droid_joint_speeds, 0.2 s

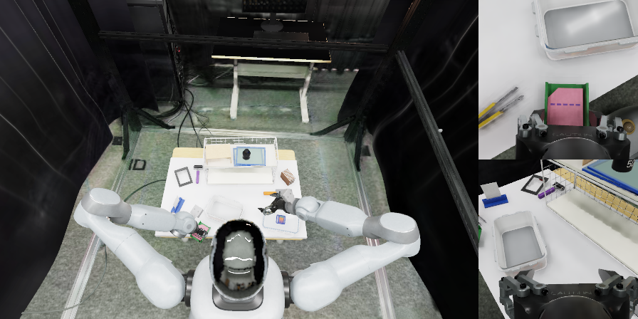R joints 50 27 -110 116 82 -12 0, 460 -128 160, 44 53 -72, 77 -64 0, 98. L joints -49 -41 122 -123 -116 16 -32, 340 194 44, 22 -12 -97, -50 -86 0, 68. Camera -140 5 1406, 57 0 -82, 1 -100 1

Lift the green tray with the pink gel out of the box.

[0.00, 0.00, 0.00, 0.00, 0.00, 0.00, 0.00, 0.03, 0.07, -0.01, -0.02, 0.05, -0.07, -0.06, -0.05, 0.45]
